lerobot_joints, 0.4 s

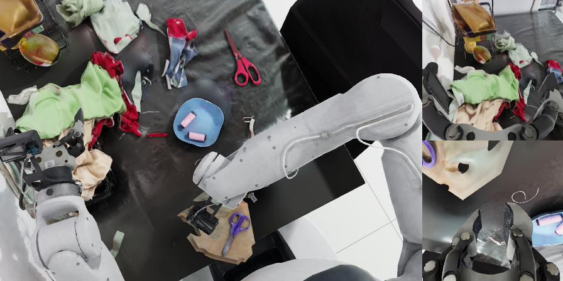R joints 8 -75 -27 -103 -20 -26 63, 298 -15 71, -1 0 -100, 86 50 -1, 29. L joints 71 -82 -92 -118 74 -5 -52, 557 238 320, 95 -16 -26, -16 -99 1, 121. Camera 302 11 1107, 9 -5 -99, -45 -89 0
{"right_j1.pos": 8.0, "right_j2.pos": -75.5, "right_j3.pos": -27.1, "right_j4.pos": -102.5, "right_j5.pos": -20.1, "right_j6.pos": -25.9, "right_j7.pos": 63.2, "right_grip.pos": 24, "left_j1.pos": 71.3, "left_j2.pos": -81.5, "left_j3.pos": -91.9, "left_j4.pos": -118.2, "left_j5.pos": 74.4, "left_j6.pos": -4.5, "left_j7.pos": -52.4, "left_grip.pos": 100}

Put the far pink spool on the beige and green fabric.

{"right_j1.pos": 6.5, "right_j2.pos": -76.5, "right_j3.pos": -24.4, "right_j4.pos": -91.6, "right_j5.pos": -19.7, "right_j6.pos": -32.8, "right_j7.pos": 62.6, "right_grip.pos": 23, "left_j1.pos": 71.3, "left_j2.pos": -81.5, "left_j3.pos": -91.9, "left_j4.pos": -118.2, "left_j5.pos": 74.4, "left_j6.pos": -4.5, "left_j7.pos": -52.4, "left_grip.pos": 100}
